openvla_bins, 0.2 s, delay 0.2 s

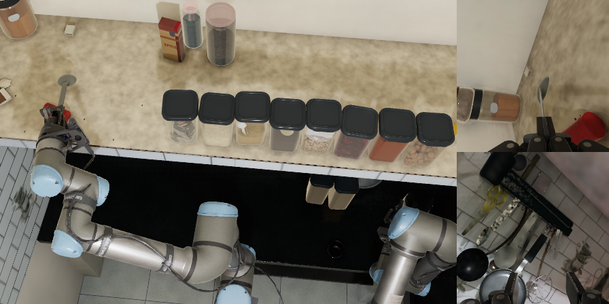R 688 197 1901, 38 -90 21, 71 13 -70, 50. L -489 -123 1443, -12 -65 75, 32 69 65, 2. Camera 2228, 0 -46 -89

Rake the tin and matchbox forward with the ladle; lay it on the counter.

128 128 128 128 128 128 147 128 125 127 129 128 126 0
